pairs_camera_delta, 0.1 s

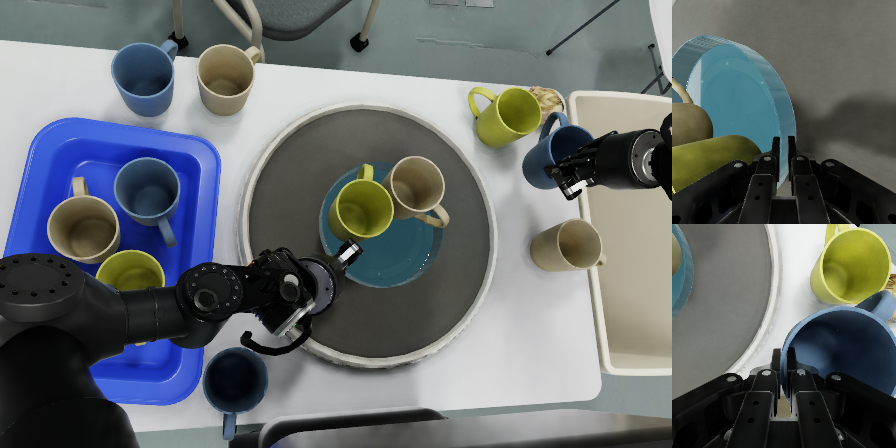R 336 -84 834, -33 -1 94, 73 -64 25, 7. L 4 66 841, 24 -8 97, -70 68 23, 10. Camera 874, 24 -21 -95

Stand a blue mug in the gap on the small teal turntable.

R: position x=-16 y=+9 z=-21 rotation rx=+3.9 ry=-2.9 rz=-15.3 grip=-7 | L: position x=+12 y=+11 z=+0 rotation rx=-2.2 ry=+3.1 rz=-5.4 grip=-3
